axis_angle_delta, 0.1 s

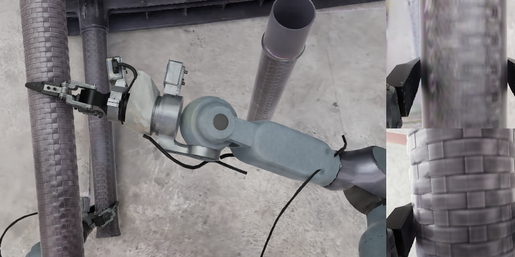R 467 298 710, 28 96 1, 20 -5 -98, 72. L 398 294 51, 56 -37 -74, -7 -91 40, 67. Camera 110 67 1452, 34 -3 -94, -9 -100 0

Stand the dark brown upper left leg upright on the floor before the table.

right position: -1.2 0.0 -0.4; rotation: 0.38 -0.90 0.23 2.1; gripper: 3.0
left position: 0.0 0.0 0.0; rotation: -0.78 -0.07 -0.62 0.1; gripper: 2.6
